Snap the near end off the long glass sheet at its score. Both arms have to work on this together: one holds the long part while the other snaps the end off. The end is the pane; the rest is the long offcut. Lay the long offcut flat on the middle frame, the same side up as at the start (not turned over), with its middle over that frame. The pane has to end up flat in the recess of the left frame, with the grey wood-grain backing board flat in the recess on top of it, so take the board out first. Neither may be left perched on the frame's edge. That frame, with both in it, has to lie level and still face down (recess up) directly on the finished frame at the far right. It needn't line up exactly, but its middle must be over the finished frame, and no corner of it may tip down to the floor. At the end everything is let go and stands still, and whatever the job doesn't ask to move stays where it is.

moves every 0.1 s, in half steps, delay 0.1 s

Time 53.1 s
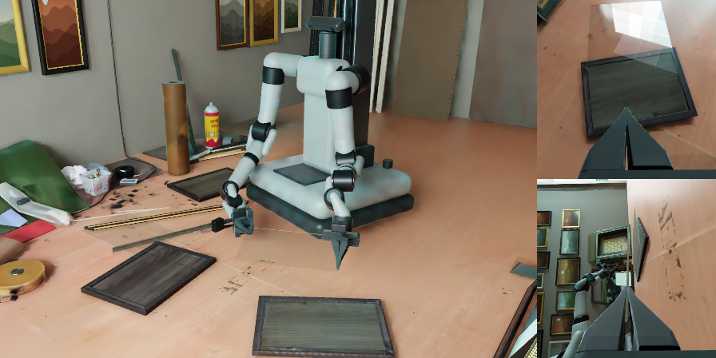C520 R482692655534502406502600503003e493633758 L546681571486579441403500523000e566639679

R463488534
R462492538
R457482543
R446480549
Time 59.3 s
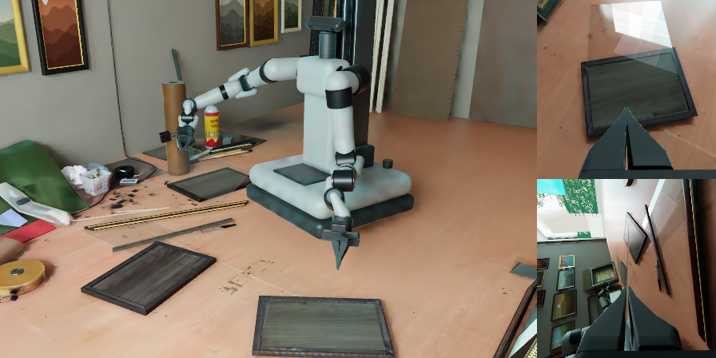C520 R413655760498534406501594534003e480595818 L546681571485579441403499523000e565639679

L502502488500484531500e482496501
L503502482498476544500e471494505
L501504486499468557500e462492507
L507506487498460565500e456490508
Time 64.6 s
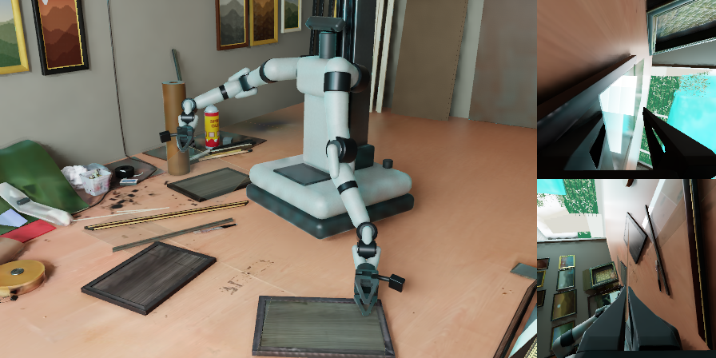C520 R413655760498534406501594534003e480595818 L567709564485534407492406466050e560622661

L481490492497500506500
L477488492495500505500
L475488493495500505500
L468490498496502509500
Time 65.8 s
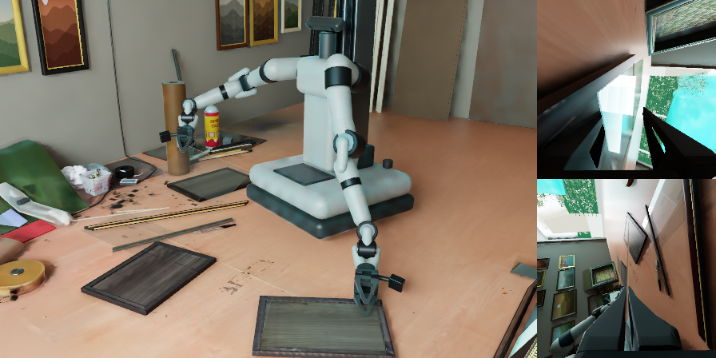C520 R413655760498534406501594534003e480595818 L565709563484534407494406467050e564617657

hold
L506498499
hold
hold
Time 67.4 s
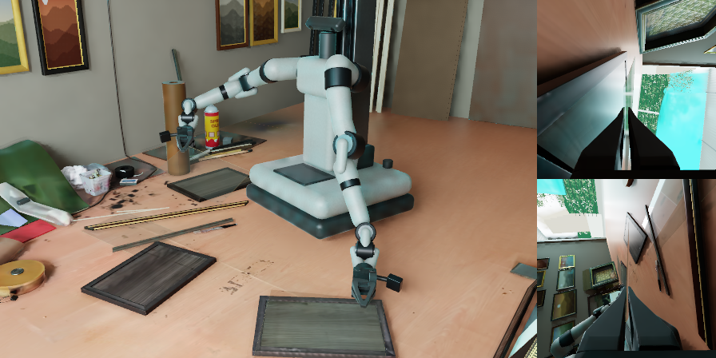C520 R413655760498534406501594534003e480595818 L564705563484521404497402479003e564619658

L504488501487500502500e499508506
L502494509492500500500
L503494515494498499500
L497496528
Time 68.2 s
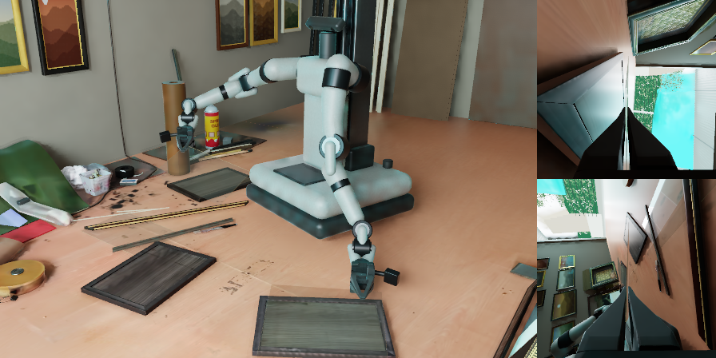C520 R413655760498534406501594534003e480595818 L564705574487515402497401485002e551623669

L483496546e452512548
L483498544498498502499e458514549
L489504547
L492506533
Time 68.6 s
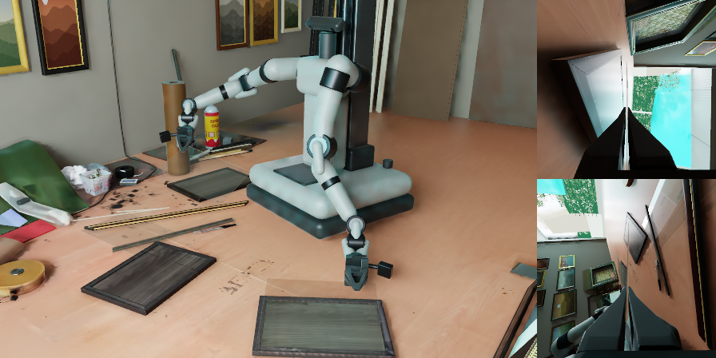C520 R413655760498534406501594534003e480595818 L562704584489514402499401486002e543625677

L495502526502498500499
L500496522
L500496522498498500499e484508530
L495498517e488512530
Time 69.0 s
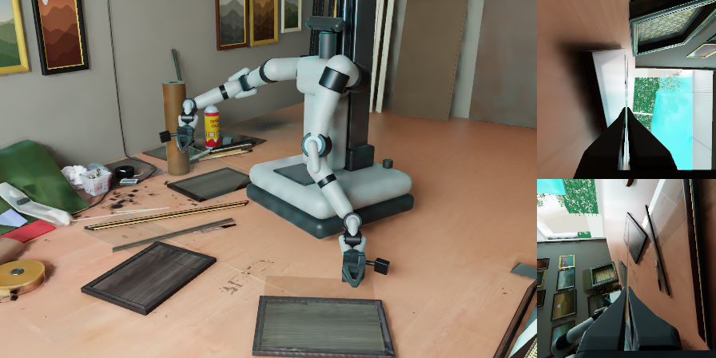C520 R413655760498534406501594534003e480595818 L562704588490514401499401486002e540625680

L496502511
L500502510502498498499
L501498506
L498498508
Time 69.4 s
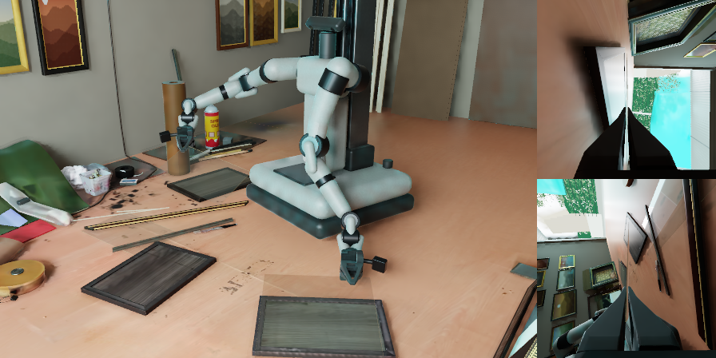C520 R413655760498534406501594534003e480595818 L561705591490513401499401487002e538626684

L498498508
L500498508e495506515
Re498502498 L503498505e498504508
L503500505
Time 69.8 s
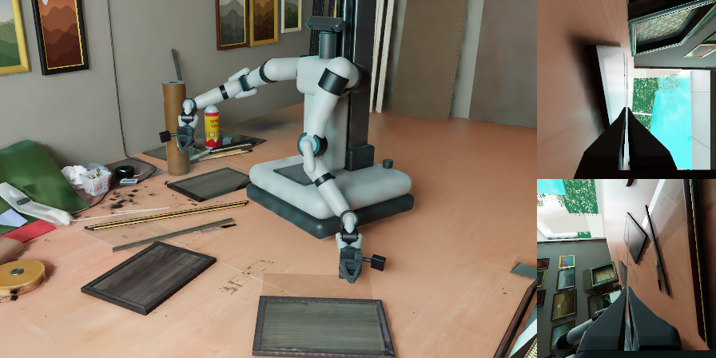C520 R413655760498534406501594534003e480595818 L560705593491514401499401486002e537626686

L502500502
hold
L501498496
L503496496
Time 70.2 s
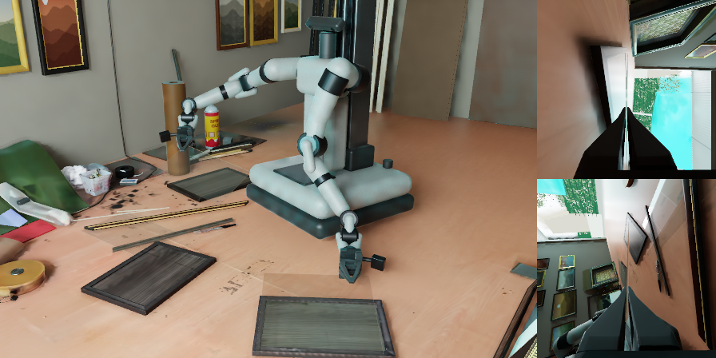C520 R413655760498534406501594534003e480595818 L561705593491514401499401486002e537626686

hold
L500498498
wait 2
L500500498504498501540
L500502500508500500540
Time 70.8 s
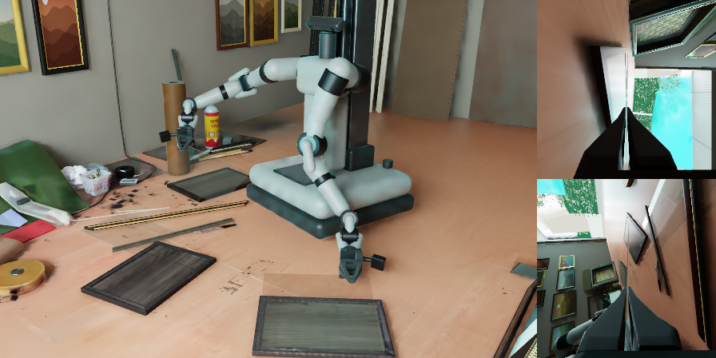C520 R413655760498534406501594534003e480595818 L561705593491515402498401485011e536626686

L498502500515500499539
L500504502518500499518
L497510506518500499506
L498514508518500499500e491500513
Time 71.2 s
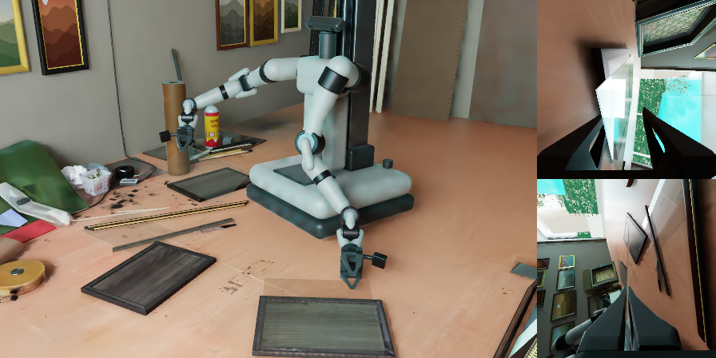C520 R413655760498534406501594534003e480595818 L562705592492526404497404474050e535624686

L500520512516500499500e497508516
L501522516510500500500
L500530522510500500500
L500530520510500500500
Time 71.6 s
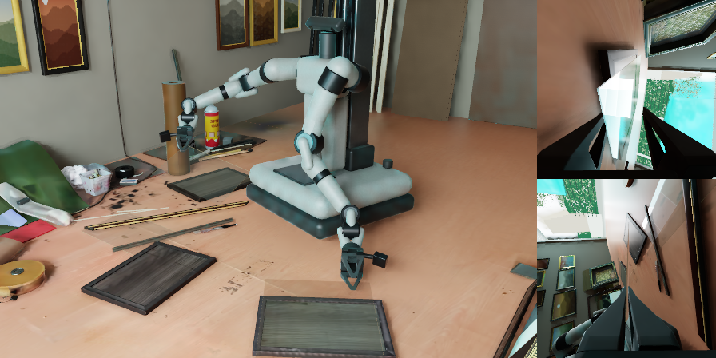C520 R413655760498534406501594534003e480595818 L562707594492532405496405469050e535625687

L503524517508510500500
L504518513506518501500
L510514512504524501500
L519506506502526498500
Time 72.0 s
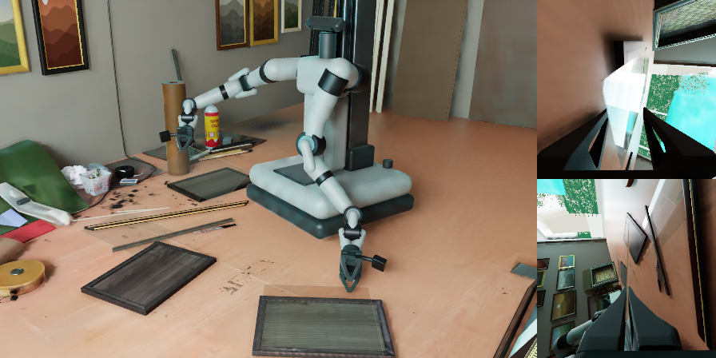C520 R413655760498534406501594534003e480595818 L561711596479536409493407465050e539628687

L519504508500528498500
L519506510500528498500
L519506510500528498500
L521506508500528498500
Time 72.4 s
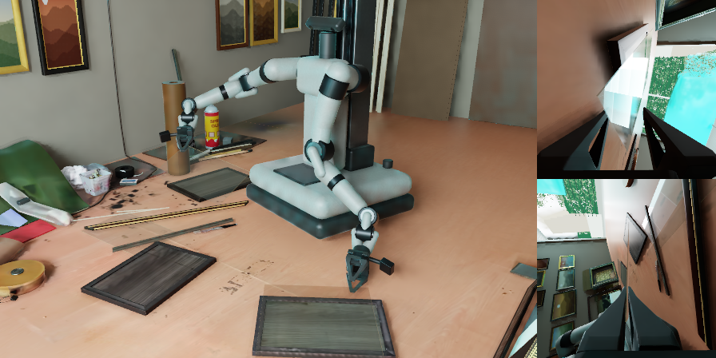C520 R413655760498534406501594534003e480595818 L562711597460536416485407467050e547633687

L523506508500528498500
L525504507500528498500
L525504507500528498500
L527504507500528498500
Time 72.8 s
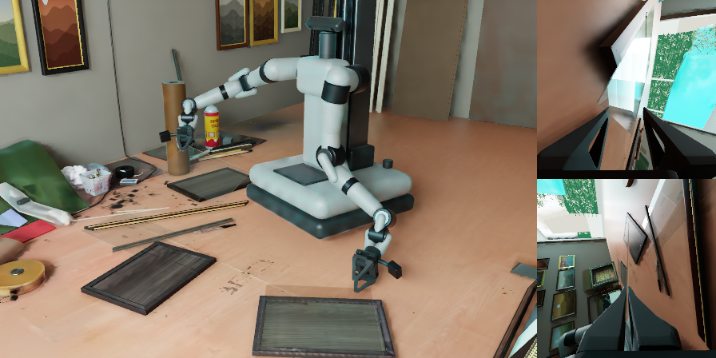C520 R413655760498534406501594534003e480595818 L565710597444536425478407472050e558637685

L527504507500528500500
L527504507502526498500
L523506506502516498500
L519506508502514500500
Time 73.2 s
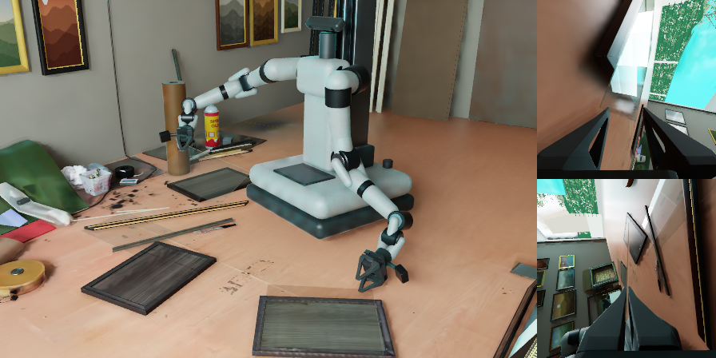C520 R413655760498534406501594534003e480595818 L568710597433536436473407476050e568639683

L513506509502516500500
L517504507502518500500
L517504507502510500500
L517506507502508498500
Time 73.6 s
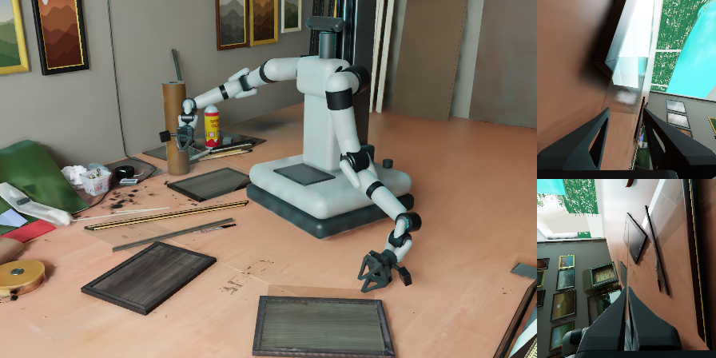C520 R413655760498534406501594534003e480595818 L569710597426536443471407479050e575639680

L513506509502512500500
L511506508502508500500
L511504506
L507506507
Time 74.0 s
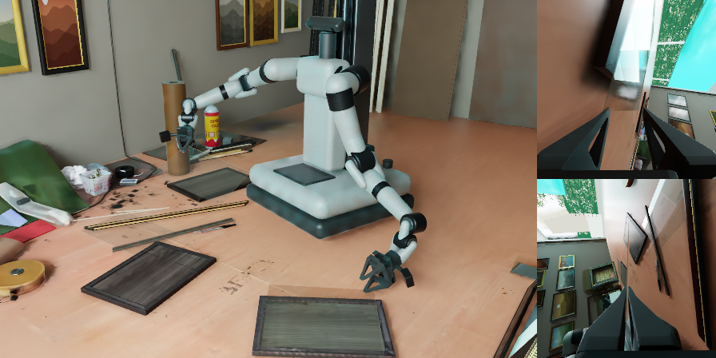C520 R413655760498534406501594534003e480595818 L570710597424536447470407480050e578638679

L505506507
L505506507
L507506507
L505506507
L503504505
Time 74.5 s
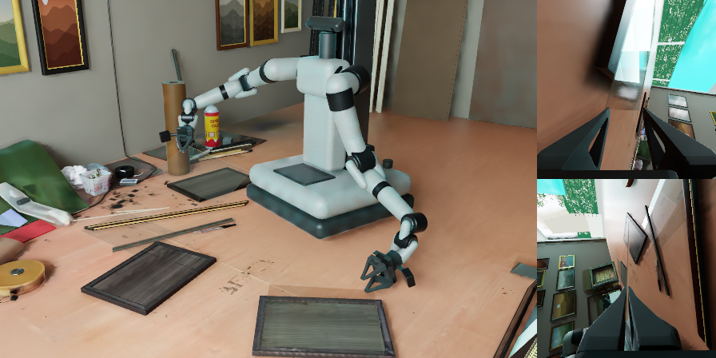C520 R413655760498534406501594534003e480595818 L571710597424537446469407480050e578638679

L500502502
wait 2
L504502503
L505502505
L511504508
L513504509
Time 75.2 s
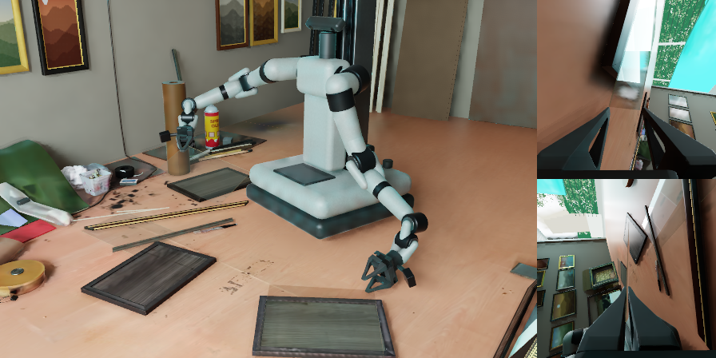C520 R413655760498534406501594534003e480595818 L572711599424537447469407479050e579638679

L509502506
L508502500
L507502495
L508502491
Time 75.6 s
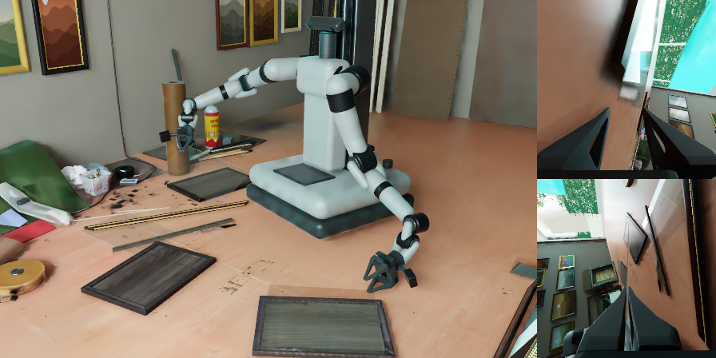C520 R413655760498534406501594534003e480595818 L573712600424537447471407478050e580638679

L506500491
L506502489
L506502489
L505502493
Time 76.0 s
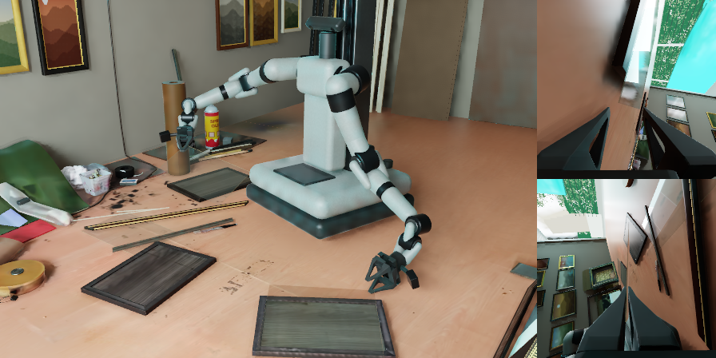C520 R413655760498534406501594534003e480595818 L574712599423535446472407478050e581638678

L503502493
L501502496
hold
hold
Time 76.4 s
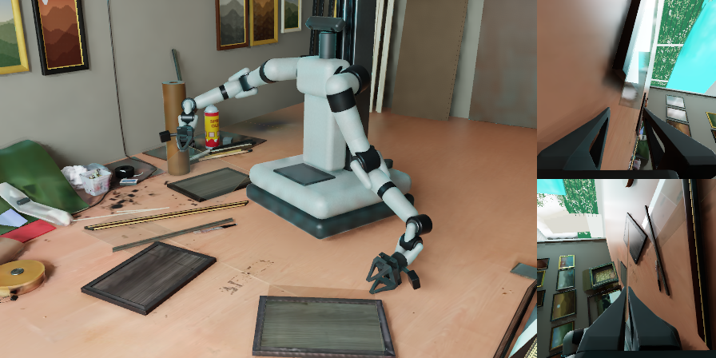C520 R413655760498534406501594534003e480595818 L575712599424535446472407479050e582637677

hold
L497500493
L494500491
L487500483
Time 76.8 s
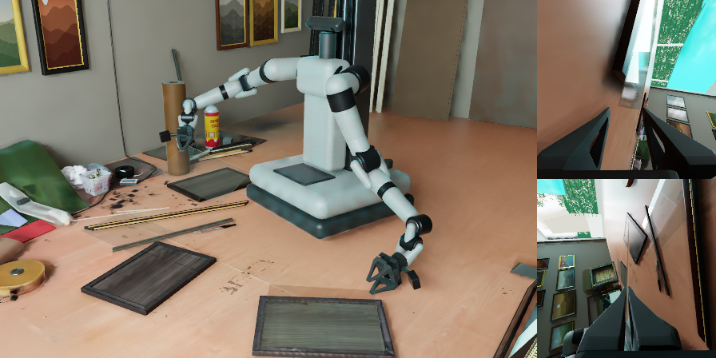C520 R413655760498534406501594534003e480595818 L575712598424536446471407479050e581636676

L482500478
L478498477
L477496479
L481498484
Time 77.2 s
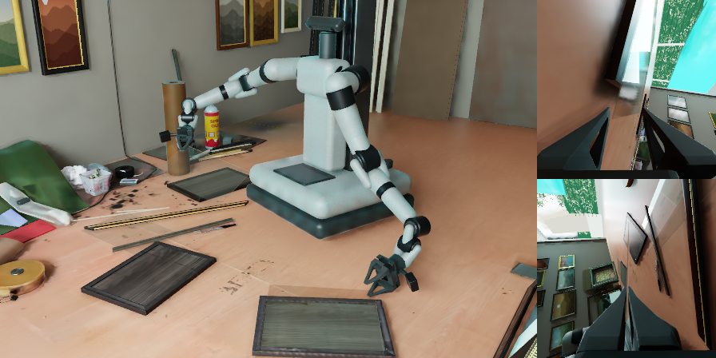C520 R413655760498534406501594534003e480595818 L571712594424536446471407479050e580634672

L480500486
L481498484
L480498486
L486498489
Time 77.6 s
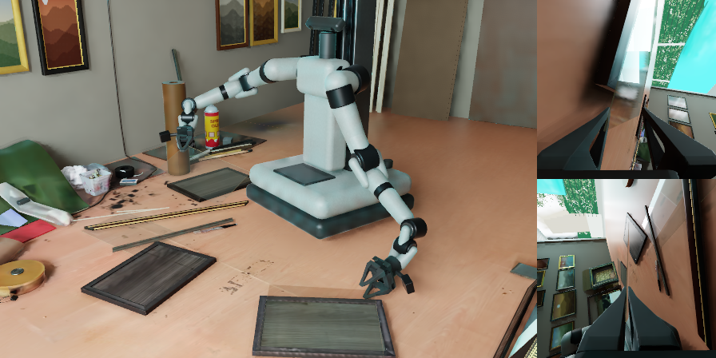C520 R413655760498534406501594534003e480595818 L568712592424536447470407479050e579633670

L489498492
L486498489
L486496487
L484496487
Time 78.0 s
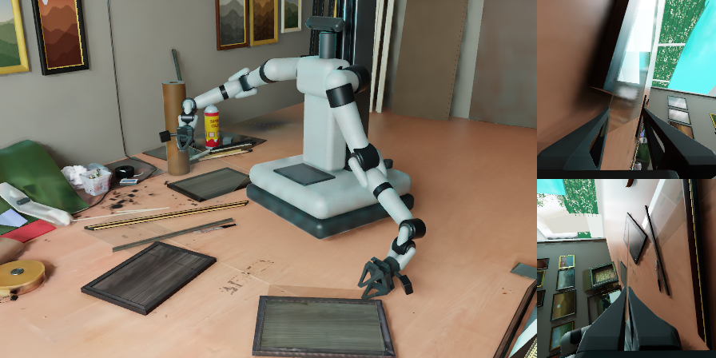C520 R413655760498534406501594534003e480595818 L567712590424537447470407479050e579632669

L488494490
L486494489
L486494489
L486494489
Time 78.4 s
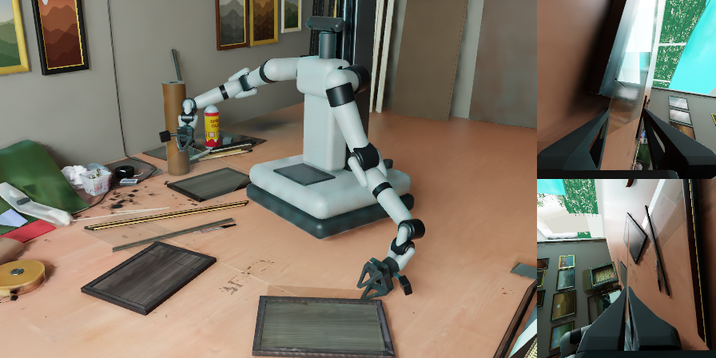C520 R413655760498534406501594534003e480595818 L566712590424537447469407479050e578632668

L489494492
L491494492
L493494493
L493494493
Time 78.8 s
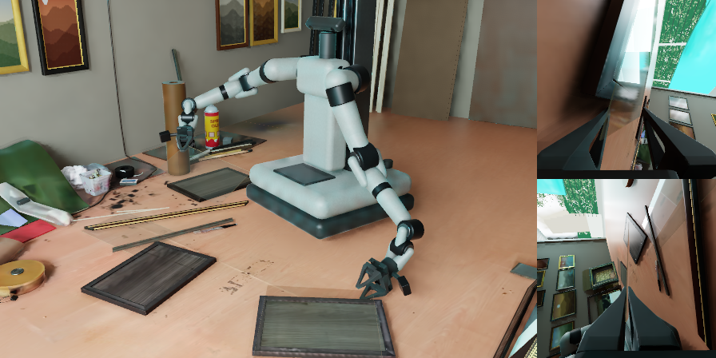C520 R413655760498534406501594534003e480595818 L565712589424537447469407479050e578631667

L493494495
L497496495
hold
hold
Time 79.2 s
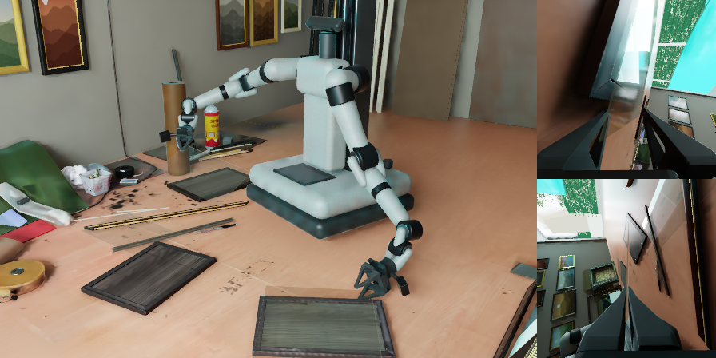C520 R413655760498534406501594534003e480595818 L564712589424537447470407479050e578631667

hold
hold
L500496498498500502460
L500494498497500504460
L502488500498500508464
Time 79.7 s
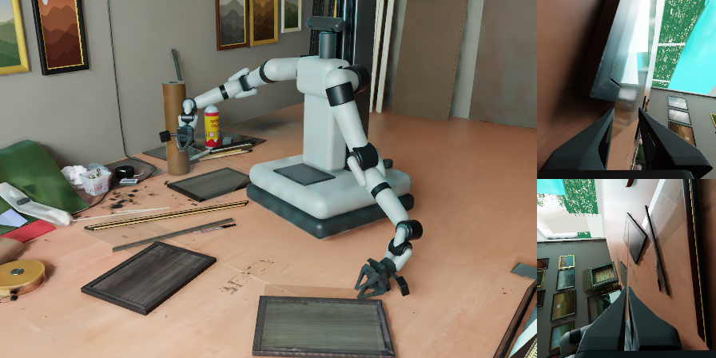C520 R413655760498534406501594534003e480595818 L564712589424536446470407479017e578631667

L502482502498500512484
L510494510503502507489
L510496514504502509491
L511498516504500509493
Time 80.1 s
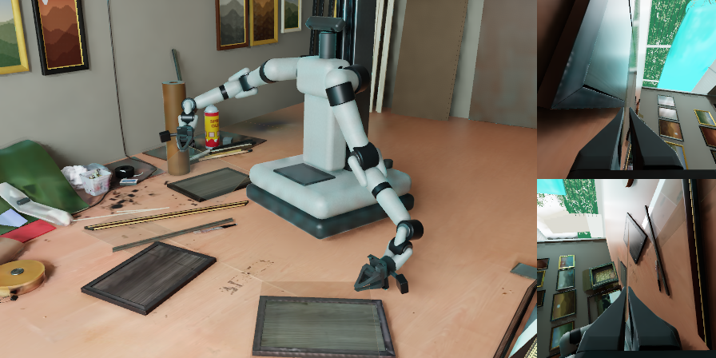C520 R413655760498534406501594534003e480595818 L562705586421524444482403484006e579631666

L513496517504500509495
L513496517504500511500
L515494515502500511500
L514490511502500513500
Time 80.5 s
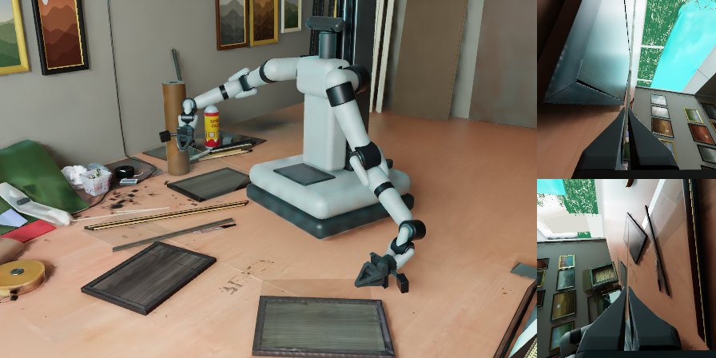C520 R413655760498534406501594534003e480595818 L563703588419517444491402484003e580630665

L510488510502500513500
L511488506500500508498
L507486505498500508498
L503480505497500507499
